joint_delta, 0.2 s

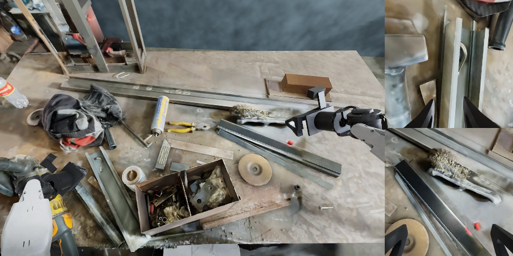R joints -18 -75 40 117 -80 -36 -19, 539 -313 257, 61 24 -76, 37 -93 1, 89. L joints -24 19 26 -108 87 54 -41, 397 486 90, 52 -6 -85, 60 -69 41, 31. Torso joints -47. Base. Head 0 58. Camera 160 61 807, 53 0 -85, 0 -100 0

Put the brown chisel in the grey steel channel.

L494561476510597499439503 B500500500 E500500
